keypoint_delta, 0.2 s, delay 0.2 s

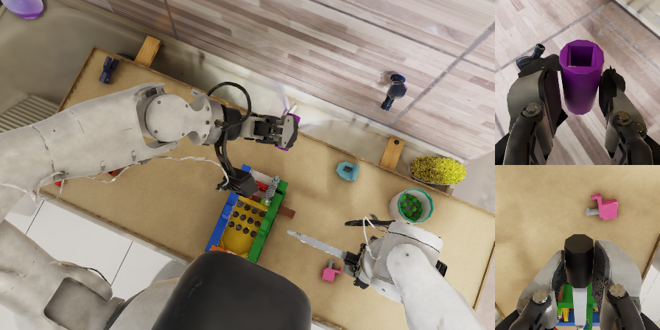R 222 902 -3, 0 100 0, -39 0 -92, 21. L 73 812 237, 86 51 4, -49 81 31, 28. Camera 1060, 0 98 21, 100 0 0

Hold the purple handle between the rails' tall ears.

R500500500492500480509500520 L512498468508484459478531470
